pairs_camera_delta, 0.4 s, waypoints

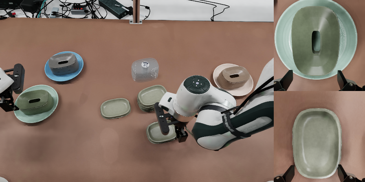R 163 169 823, -3 53 85, -23 -83 51, 88. L -524 44 818, -1 51 86, 22 84 -50, 88. Camera 802, 1 -51 -86

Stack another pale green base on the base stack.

R: position x=+0 y=-2 z=+3 rotation rx=+1.7 ry=+1.2 rz=-0.1 grip=+1 | L: position x=+180 y=+7 z=-17 rotation rx=-0.2 ry=+0.3 rz=-0.4
